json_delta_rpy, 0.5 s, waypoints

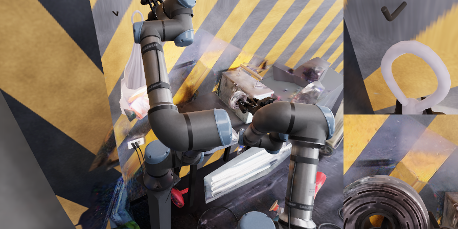R 565 170 230, 27 96 0, 96 -27 -1, 44. L 193 552 608, -11 81 -58, 99 13 0, 25. Camera -487 -323 1041, 55 54 -64, 70 -71 0

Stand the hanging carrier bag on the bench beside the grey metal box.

{"right": {"position": {"x": 0.1, "y": 0.0, "z": -0.2}, "rotation": {"roll": 0.1, "pitch": 0.0, "yaw": 0.1}, "grip": 0.05}, "left": {"position": {"x": 202.0, "y": -75.1, "z": -75.5}, "rotation": {"roll": 0.8, "pitch": 0.0, "yaw": -0.1}, "grip": 0.00}}
